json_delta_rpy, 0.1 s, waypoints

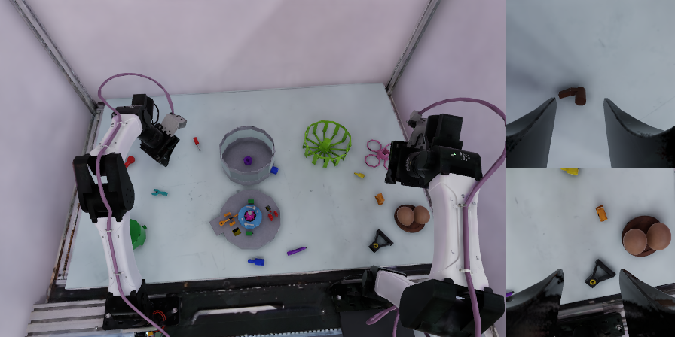R 251 -384 215, 49 -12 -86, -23 -97 0, 51. L 476 288 32, 18 -19 -97, -70 -71 1, 44. Camera -91 5 923, 49 -2 -87, -7 -100 -1

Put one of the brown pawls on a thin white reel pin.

{"right": {"position": {"x": -0.3, "y": 0.1, "z": -0.7}, "rotation": {"roll": -0.3, "pitch": 0.1, "yaw": 0.1}, "grip": 0.62}, "left": {"position": {"x": 2.5, "y": -3.0, "z": -4.5}, "rotation": {"roll": 0.2, "pitch": -0.7, "yaw": 0.1}, "grip": 0.51}}
